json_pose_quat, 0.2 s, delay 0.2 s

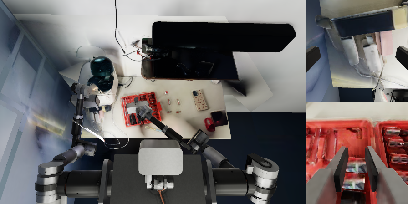R 567 129 38, 71 17 -68, 19 -98 -4, 18. L 473 424 117, 2 1 -100, -1 -100 -1, 82. Camera -21 26 1234, 44 -2 -90, -1 -100 2
{"right": {"position": [0.567, 0.129, 0.038], "rotation": [0.056, -0.914, -0.081, -0.393], "gripper": 0.018}, "left": {"position": [0.473, 0.424, 0.117], "rotation": [0.007, -1.000, 0.004, -0.011], "gripper": 0.082}}

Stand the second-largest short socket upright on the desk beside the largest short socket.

{"right": {"position": [0.565, 0.121, 0.069], "rotation": [0.053, -0.914, -0.071, -0.395], "gripper": 0.015}, "left": {"position": [0.471, 0.425, 0.115]}}
